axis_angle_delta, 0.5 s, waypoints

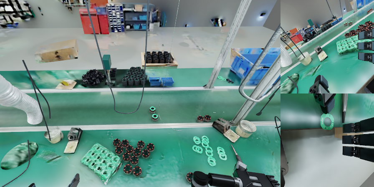R 227 -538 26, -8 -3 -100, 72 69 -8, 56, tips -114 -59 135, -117 -122 136, -94 -143 136, -69 -160 129. L 219 409 141, 89 29 -35, 30 -95 -3, 114, tips -111 41 144, -161 174 130, -136 197 130, -109 215 122. Base. Camera 41 2 816, 75 0 -66, 0 -100 0

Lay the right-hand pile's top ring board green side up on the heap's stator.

right position: -0.4 0.5 -0.2; rotation: 0.12 0.04 -0.99 9.0; gripper: 5.5; thumb: 0.0 0.0 0.0; index: 0.0 0.0 0.0; middle: 0.0 0.0 0.0; ring: 0.0 0.0 0.0
left position: 0.0 0.0 0.0; thumb: 0.0 0.0 0.0; index: 0.0 0.0 0.0; middle: 0.0 -0.1 0.0
base: 0.0 0.0 0.0
